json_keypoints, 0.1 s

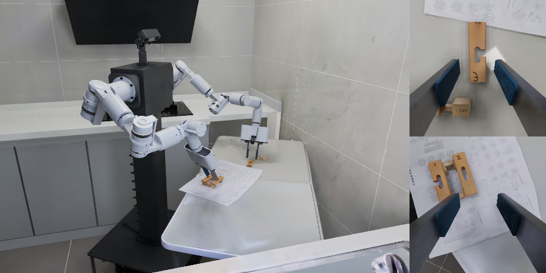R 416 -140 88, 23 40 -89, 87 -50 0, 49. L 533 264 38, 0 -34 -94, -100 0 0, 45. Camera 846 -1413 778, -32 88 -34, 94 34 0
{"right": {"points": [388.2, -187.5, 194.9, 386.1, -122.2, 88.4, 446.2, -156.9, 88.6]}, "left": {"points": [533.2, 303.9, 151.4, 500.2, 263.7, 38.5, 565.4, 263.4, 38.3]}}

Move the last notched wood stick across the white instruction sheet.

{"right": {"points": [389.2, -185.5, 198.0, 388.2, -119.9, 91.9, 446.9, -153.6, 92.2]}, "left": {"points": [533.4, 303.6, 140.4, 500.0, 263.7, 27.4, 565.4, 263.3, 27.2]}}
